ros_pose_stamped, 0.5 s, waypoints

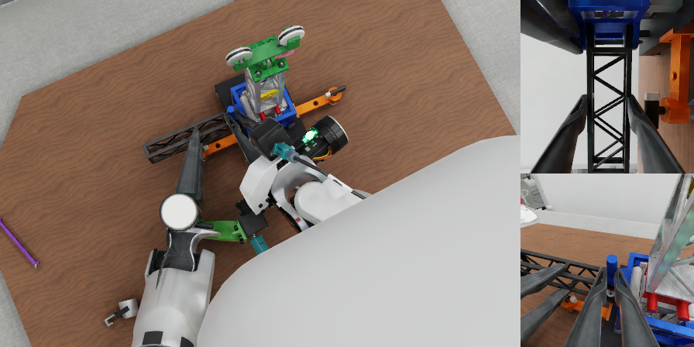R 333 -14 114, 94 21 -26, 22 -98 -1, 8. L 328 37 82, 83 -55 0, 0 1 -100, 34. Camera 151 45 817, 15 -8 -99, -45 -89 0
right_pose: {position: {x: 0.3330, y: -0.0144, z: 0.1139}, orientation: {x: -0.790, y: -0.083, z: -0.603, w: 0.069}}
right_gripper: {position: 0.0076}
left_pose: {position: {x: 0.3278, y: 0.0374, z: 0.0816}, orientation: {x: -0.332, y: 0.625, z: -0.620, w: 0.338}}
left_gripper: {position: 0.0340}

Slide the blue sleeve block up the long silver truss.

right_pose: {position: {x: 0.3325, y: -0.0154, z: 0.1137}, orientation: {x: -0.791, y: -0.085, z: -0.603, w: 0.066}}
right_gripper: {position: 0.0226}
left_pose: {position: {x: 0.3278, y: 0.0374, z: 0.0815}, orientation: {x: -0.333, y: 0.625, z: -0.620, w: 0.338}}
left_gripper: {position: 0.0000}
